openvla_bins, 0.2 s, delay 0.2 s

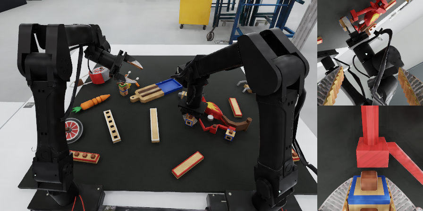R 135 59 722, 2 74 67, 86 33 -39, 31. L -93 -127 681, 89 40 21, 35 -91 22, 59. Camera 566, -1 -75 -66

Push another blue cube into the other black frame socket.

129 129 130 128 128 128 0 128 128 128 128 128 128 166
